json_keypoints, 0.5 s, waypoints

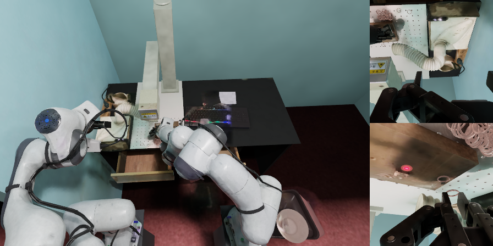R 564 157 61, 63 38 -68, -52 85 -1, 17. L 354 360 425, 52 3 -85, 1 100 4, 88. Camera -139 -8 1150, 56 -2 -83, -4 -100 0
{"right": {"points": [489.0, 111.4, 143.2, 573.7, 140.8, 61.3, 554.4, 172.5, 61.0]}, "left": {"points": [292.0, 356.6, 527.3, 355.0, 413.9, 426.8, 353.6, 305.5, 422.7]}}

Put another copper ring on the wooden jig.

{"right": {"points": [505.0, 82.6, 143.1, 578.8, 118.1, 54.8, 567.9, 134.9, 54.8]}, "left": {"points": [292.0, 356.5, 527.3, 355.0, 413.8, 426.9, 353.6, 305.5, 422.7]}}
